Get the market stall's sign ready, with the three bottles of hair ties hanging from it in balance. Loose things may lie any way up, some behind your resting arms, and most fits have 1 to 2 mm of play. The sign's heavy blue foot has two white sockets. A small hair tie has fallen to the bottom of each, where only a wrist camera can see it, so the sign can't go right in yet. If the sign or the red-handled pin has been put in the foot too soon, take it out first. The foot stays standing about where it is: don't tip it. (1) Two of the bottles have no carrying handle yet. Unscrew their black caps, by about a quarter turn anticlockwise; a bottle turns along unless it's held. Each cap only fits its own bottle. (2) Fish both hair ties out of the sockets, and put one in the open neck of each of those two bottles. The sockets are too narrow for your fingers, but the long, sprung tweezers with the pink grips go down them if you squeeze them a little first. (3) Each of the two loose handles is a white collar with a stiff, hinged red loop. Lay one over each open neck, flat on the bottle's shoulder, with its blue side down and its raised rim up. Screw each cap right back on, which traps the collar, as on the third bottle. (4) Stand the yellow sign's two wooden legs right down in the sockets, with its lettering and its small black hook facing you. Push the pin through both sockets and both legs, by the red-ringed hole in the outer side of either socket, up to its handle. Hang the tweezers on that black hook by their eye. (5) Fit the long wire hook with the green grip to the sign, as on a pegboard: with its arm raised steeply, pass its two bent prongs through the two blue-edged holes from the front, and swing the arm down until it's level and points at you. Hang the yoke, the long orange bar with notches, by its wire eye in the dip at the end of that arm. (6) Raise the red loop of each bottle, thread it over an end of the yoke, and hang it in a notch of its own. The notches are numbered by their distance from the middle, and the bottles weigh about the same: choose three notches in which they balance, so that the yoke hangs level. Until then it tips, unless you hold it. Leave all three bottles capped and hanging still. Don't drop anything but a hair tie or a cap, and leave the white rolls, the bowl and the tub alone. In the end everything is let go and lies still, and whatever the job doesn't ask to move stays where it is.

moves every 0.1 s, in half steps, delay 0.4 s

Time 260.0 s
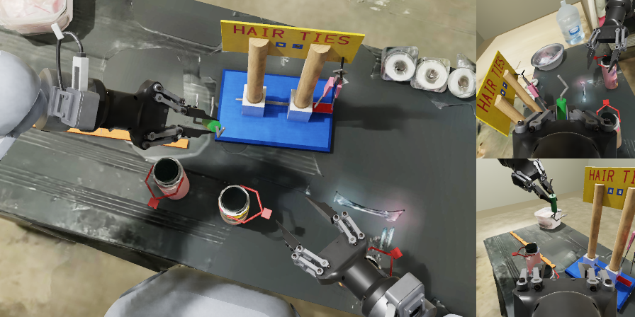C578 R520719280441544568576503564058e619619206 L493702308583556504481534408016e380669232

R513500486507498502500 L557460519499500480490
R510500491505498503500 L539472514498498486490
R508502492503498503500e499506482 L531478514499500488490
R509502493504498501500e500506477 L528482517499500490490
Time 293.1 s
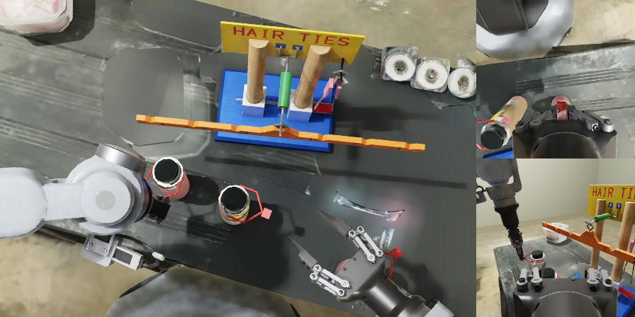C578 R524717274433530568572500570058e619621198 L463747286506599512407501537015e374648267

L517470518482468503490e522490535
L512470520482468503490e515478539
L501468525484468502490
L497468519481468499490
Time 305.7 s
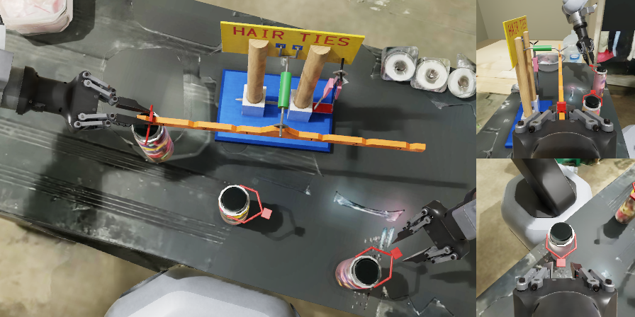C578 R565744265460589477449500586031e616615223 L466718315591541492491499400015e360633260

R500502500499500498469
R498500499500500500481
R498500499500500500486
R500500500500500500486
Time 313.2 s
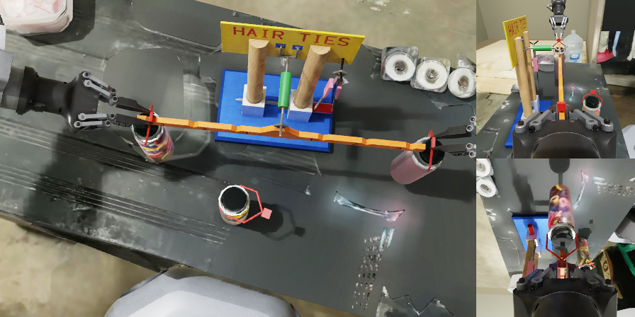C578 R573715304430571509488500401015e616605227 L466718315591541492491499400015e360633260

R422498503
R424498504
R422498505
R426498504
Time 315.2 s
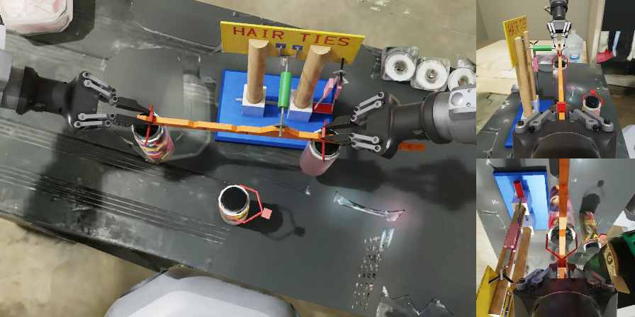C578 R532717308429570508488500401015e611606237 L466718315591541492491499400015e360633260

hold
hold
R502500499500500500522
R500500500500500500522
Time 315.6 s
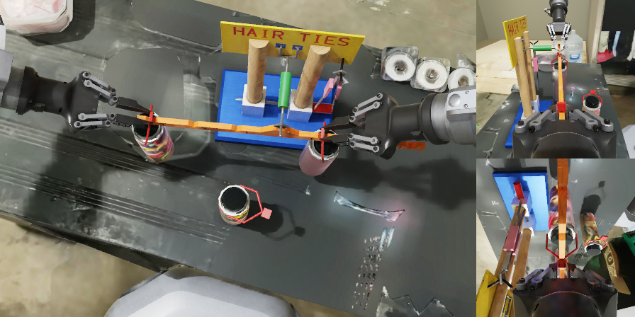C578 R532718308429570508488500401015e611607238 L466718315591541492491499400015e360633260

R500500500500500500519
R502500499500500500506
R515462494
R528424490
R507434471501508498500
R475466447501514498500
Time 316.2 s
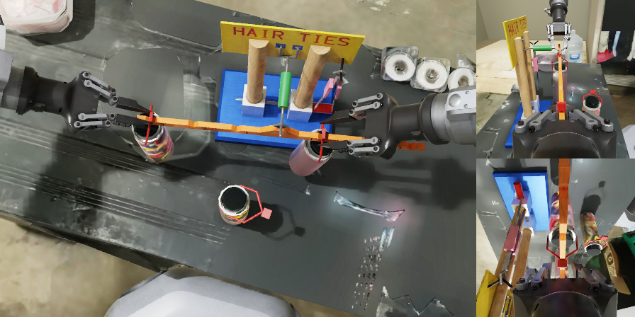C578 R532718308429570508488500401036e611606237 L466718315591541492491499400015e360633260

R463484433498510501500
R463506442498510501500
R462524446499512498500
R463534440498510499500
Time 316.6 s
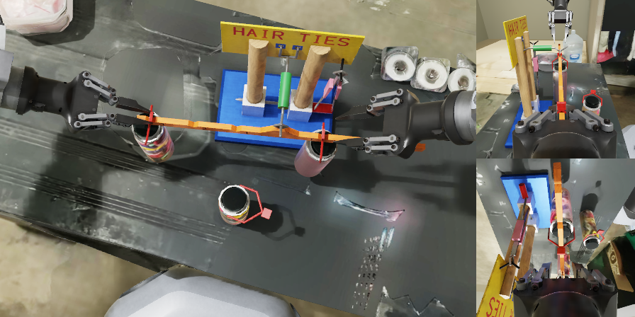C578 R535708305431571512483501401036e615601229 L466718315591541492491499400015e360633260

R467542449498508499500e500510500
R474554457498506499500e497514511
R474556459496504501500
R477558461498506501500
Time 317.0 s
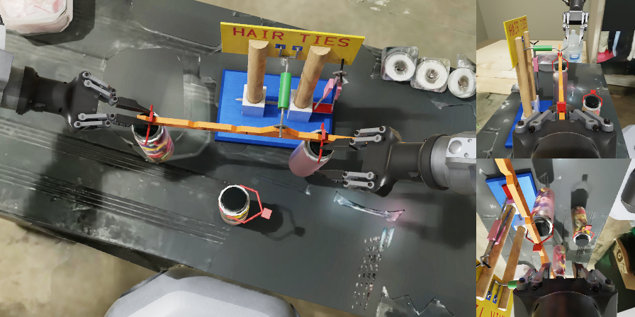C578 R530710296433572518475501403036e618601221 L466718315591541492491499400015e360633260

R478560465499506498500
R478556465498506499500
R483532478
R488526480
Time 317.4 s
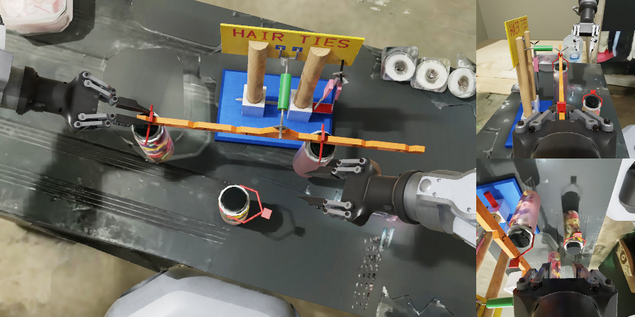C578 R524721288435573522469501405036e617605222 L466718315591541492491499400015e360633260

R489526484500502500500
R491530482
R492524486498502501500
R495520491
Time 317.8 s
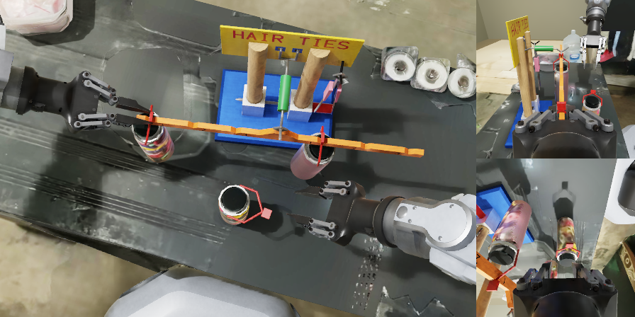C578 R521730283437574524466501406036e616610224 L466718315591541492491499400015e360633260

R497516490500502500500
R497514490
R495514489500502500500
R493514491
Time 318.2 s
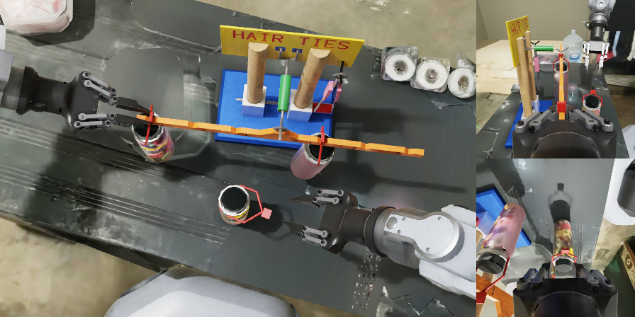C578 R519734281437574525464501407036e616613226 L466718315591541492491499400015e360633260

R496512493e495502512
R499508496e497498511
hold
hold
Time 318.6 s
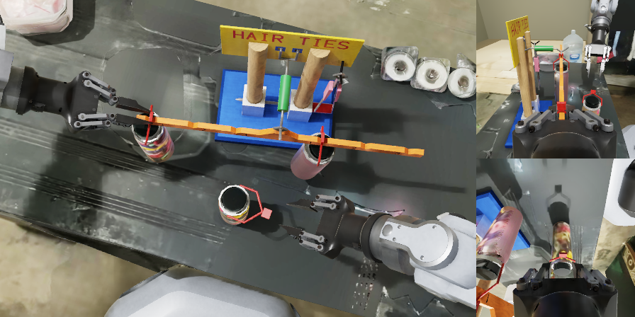C578 R518737279437573526463501407036e615615226 L466718315591541492491499400015e360633260

hold
hold
R489514507499500498494
R482524511499500498494
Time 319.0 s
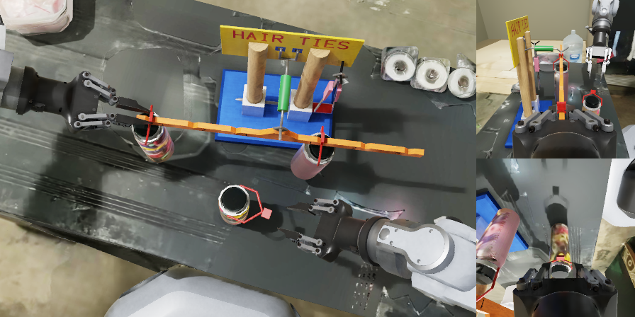C578 R518739278437573526463501407036e614615228 L466718315591541492491499400015e360633260

R479526508
R486524508
R488518508498498501500
R489514505
R491512507
R490512503
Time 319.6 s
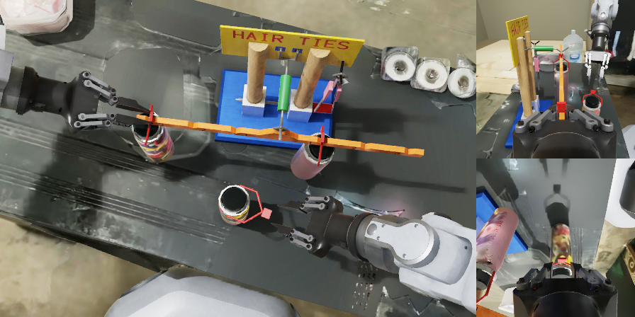C578 R515743280438574526463501407031e612618232 L466718315591541492491499400015e360633260

R491510505
R490510503
R492508502
R496504501500500500470
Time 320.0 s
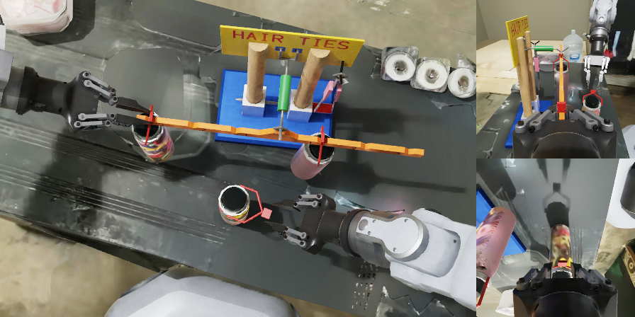C578 R513746281438574524464500407031e610621235 L466718315591541492491499400015e360633260

R498500501500500500470
R500500500501500502481
R500500500501500502486
R500500500500500500486
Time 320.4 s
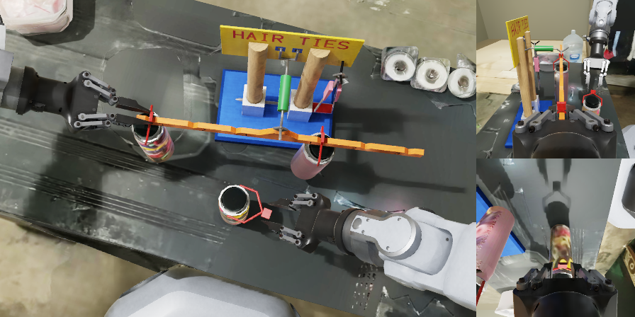C578 R512748281438574524464500407026e609622236 L466718315591541492491499400015e360633260

R500500500500500500486
hold
hold
hold
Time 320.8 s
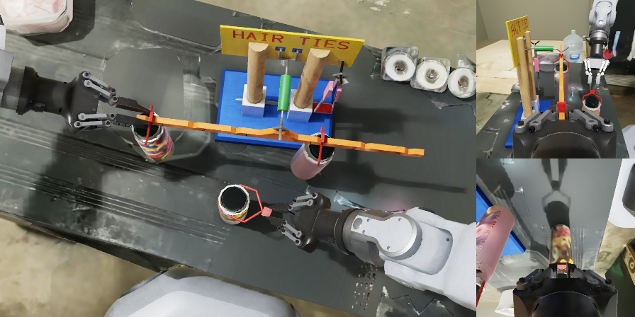C578 R512748282437574525464500407015e609622236 L466718315591541492491499400015e360633260

hold
R496492493496516493490
R490486488492530488490
R479480477489532489490
R477476477489534489490
R476474480490534488490
R473474476489532489490
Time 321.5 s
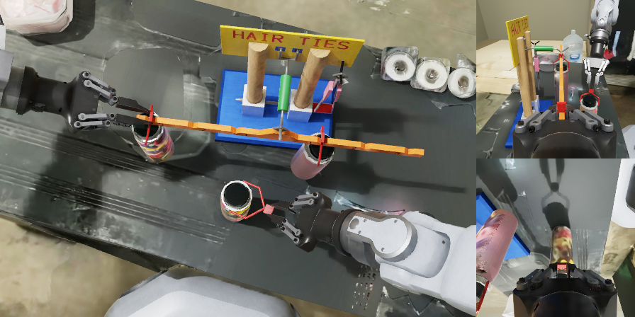C578 R512747282443577529456501410015e609623236 L466718315591541492491499400015e360633260

R480474479489532491490
R487472483489532491490
R503474482485532492490e492514508
R509470487486532495490e494506508
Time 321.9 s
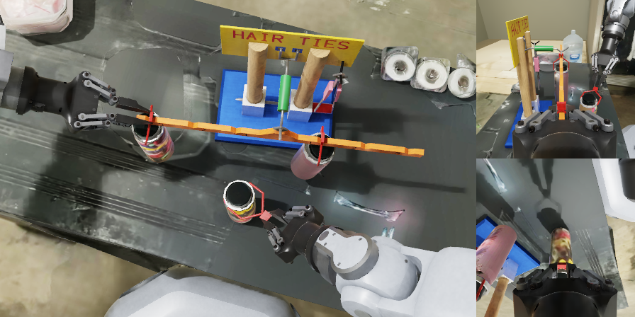C578 R511744279460585536433500425015e609626234 L466718315591541492491499400015e360633260

R521472492488532493490
R519470493486532494490
R518472491484532494490
R521472494486534495490
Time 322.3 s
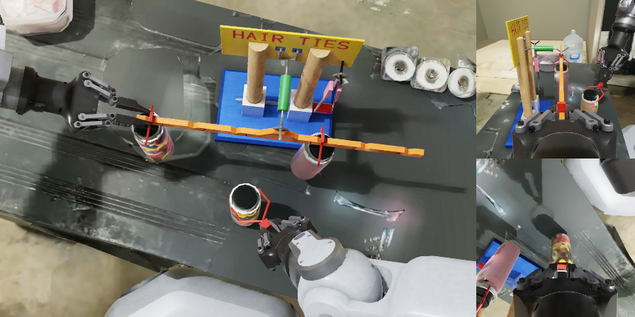C578 R512740275476591535417500445015e607630235 L466718315591541492491499400015e360633260

R522474496487534497490
R524476497485534498490
R526478503485534498490
R529480509485534500490
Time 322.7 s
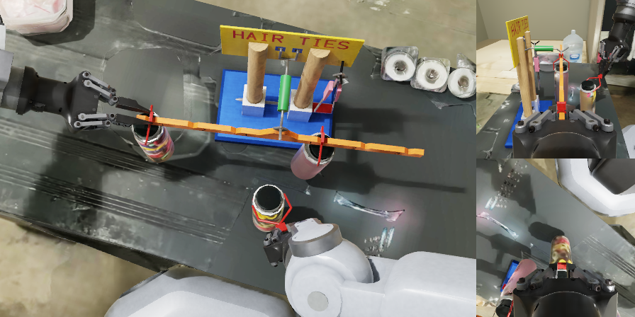C578 R518735273490595528405500468015e606631236 L466718315591541492491499400015e360633260

R532480510485534500490e506470513
R536480511485536498490e505462517
R539480512485534498490
R536484511484534500490
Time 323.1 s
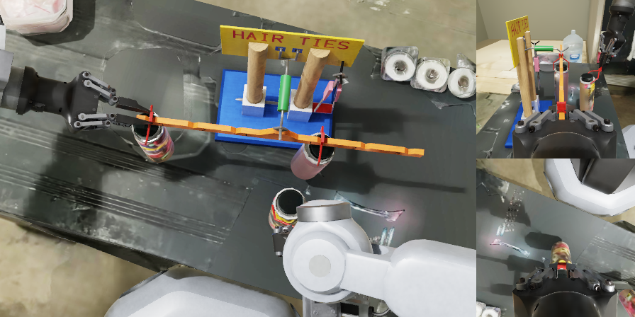C578 R523731272498598518400499493015e606630236 L466718315591541492491499400015e360633260

R540484516485536504490
R543486519487536506490e516458491
R545486519487536506490e517454493
R547486518487534504490
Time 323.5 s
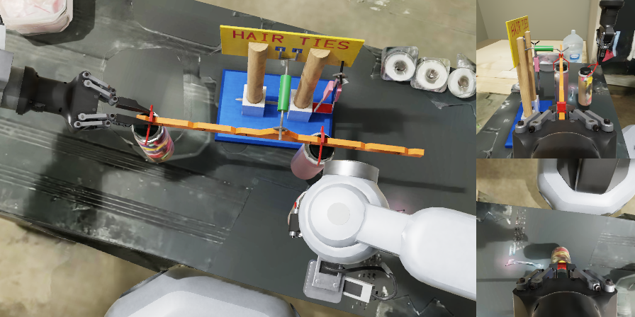C578 R529727272500600505402500518015e608624237 L466718315591541492491499400015e360633260

R546488516485536506490
R545488519486536508490
R549488520488536508490e513470480
R551488519488536510490e513466480
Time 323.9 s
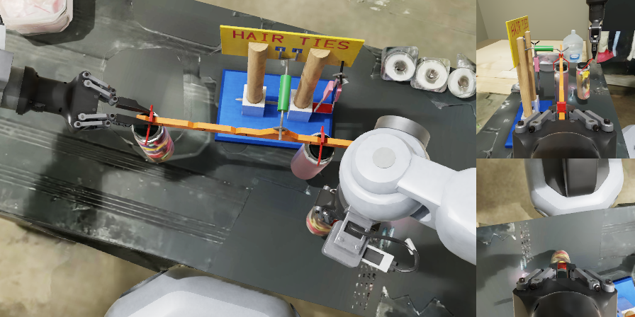C578 R536725274496600494410499543015e611618235 L466718315591541492491499400015e360633260

R555488518489536511490
R556492514489536511490
R554490516491536511490
R552490515491536513490
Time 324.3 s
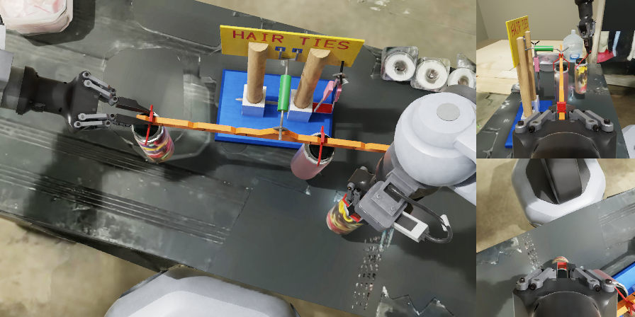C578 R545722277486598485424499565015e614615230 L466718315591541492491499400015e360633260

R554492514492536515490
R556492514492536515490e510484475
R558492513494536514490e510482475
R562492514494536514490
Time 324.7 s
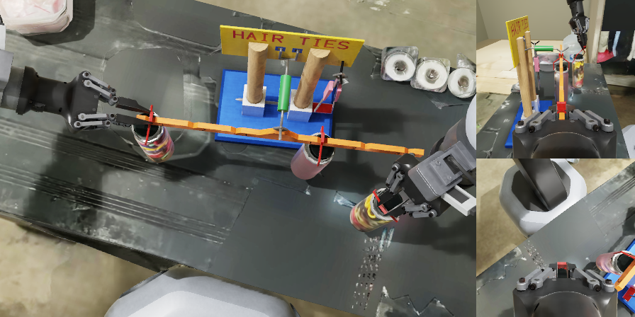C578 R555720280473595482443499582015e616612223 L466718315591541492491499400015e360633260

R561494512496536516490
R561494510496536516490
R559494511496536516490
R559494513498536517490
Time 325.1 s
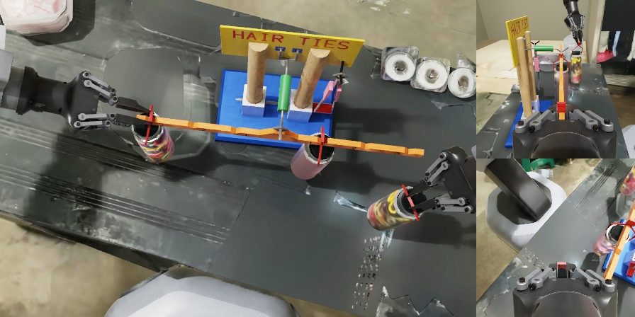C578 R563718282460590485463499593015e618609218 L466718315591541492491499400015e360633260

R551496534498532515490
R540498549499528511490
R520496544500518506490
R501500533501508502490e496496524
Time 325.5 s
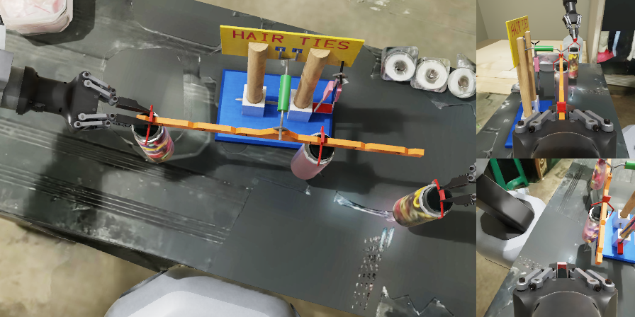C578 R576716285445583496492499600015e619610211 L466718315591541492491499400015e360633260

R483500530e495494528
R479498529500500500490
R487498522
R490500517
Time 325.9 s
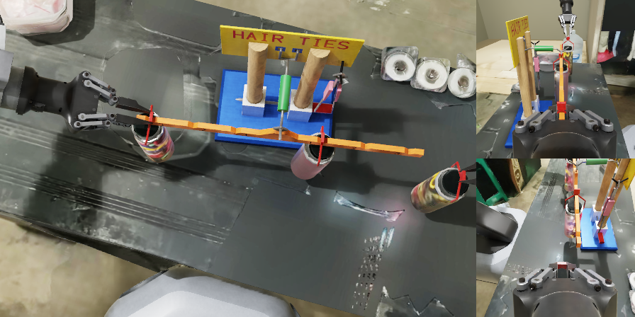C578 R583715292439579505509500600015e619611211 L466718315591541492491499400015e360633260

R490498517500502500490
R490498515
R490496515
R490496517
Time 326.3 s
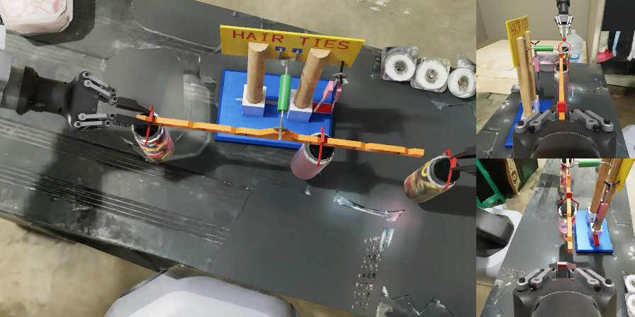C578 R580716297439579506510500599015e618611216 L466718315591541492491499400015e360633260

R492496517
R494498510
R497498505
R499496502
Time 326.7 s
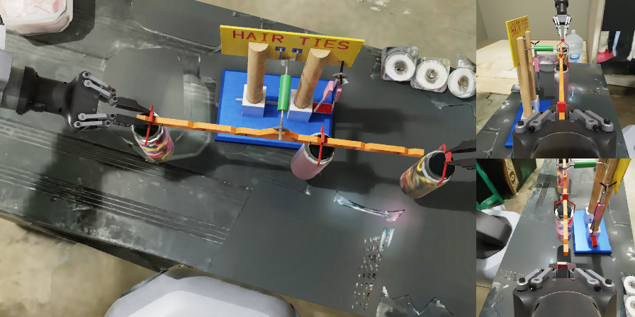C578 R578716300439579506511501599015e618611218 L466718315591541492491499400015e360633260

R499496502
R497496503
R497498503
R497496503
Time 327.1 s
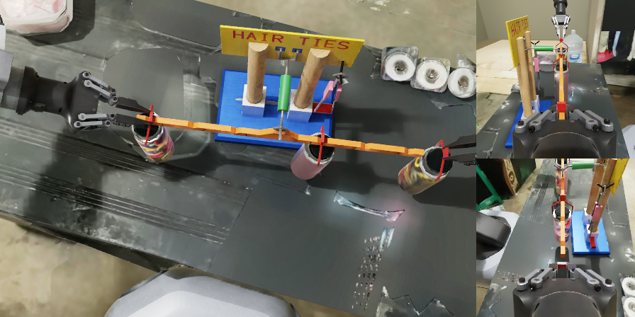C578 R577716301439579506511501599015e618611219 L466718315591541492491499400015e360633260

R499496502
R499498502
R497496503
R497496503
R497496503
R497496503
R497496503
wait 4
R484500500500502500490
R470500504
R461500502
R460500505
R450500506
R443500505
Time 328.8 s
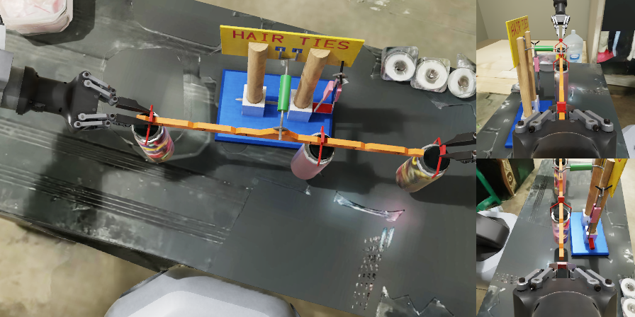C578 R575715302439579507512501599015e618611220 L466718315591541492491499400015e360633260

R435500505
R435500505
R457500503
R465500501
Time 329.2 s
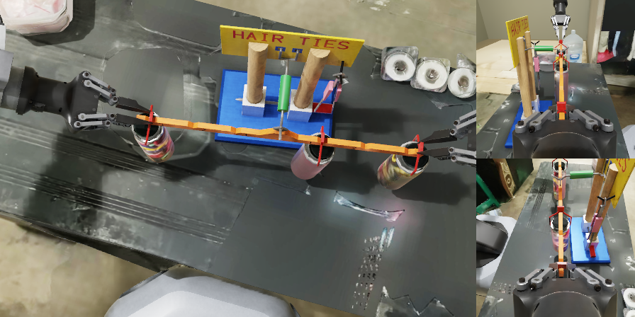C578 R566715303439579507513501599015e617611221 L466718315591541492491499400015e360633260

R468502505
R461502502
R473502501
R479502500
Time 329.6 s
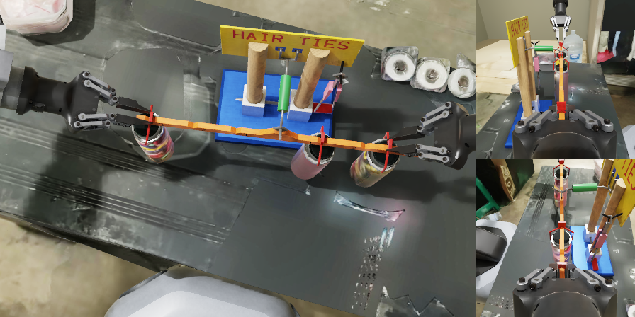C578 R556715304439579507512501599015e617612223 L466718315591541492491499400015e360633260

R484502500
R487502499
R496508499
R500514500
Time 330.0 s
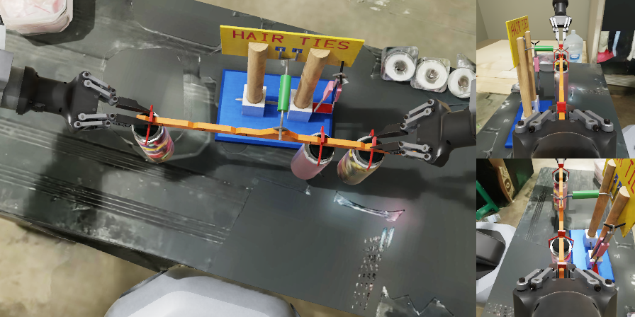C578 R550715305439579507512500599015e616612224 L466718315591541492491499400015e360633260

R502514499
R504516499
R504518499
R503516497
